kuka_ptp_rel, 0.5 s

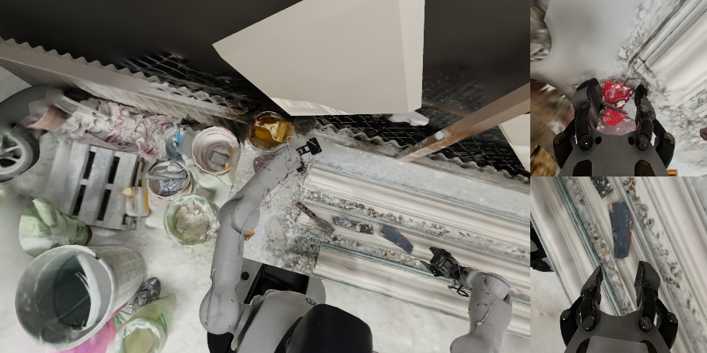R joints 39 -42 -90 -62 -45 -54 -51, 438 -426 115, 15 63 -76, 96 -27 -4, 58. L joints -2 -73 36 -38 -17 -23 -40, 611 199 20, 26 -22 -94, -65 -76 0, 58. Camera 287 221 1438, 14 6 -99, 41 -91 0

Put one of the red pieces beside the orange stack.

R: PTP_REL {A1 -0.06, A2 -2.87, A3 -4.48, A4 0.05, A5 1.99, A6 1.70, A7 -3.37}
R: GRIP(59.4)
L: PTP_REL {A1 -3.59, A2 2.22, A3 -0.30, A4 -4.56, A5 -0.60, A6 1.35, A7 -1.81}
L: GRIP(17.2)
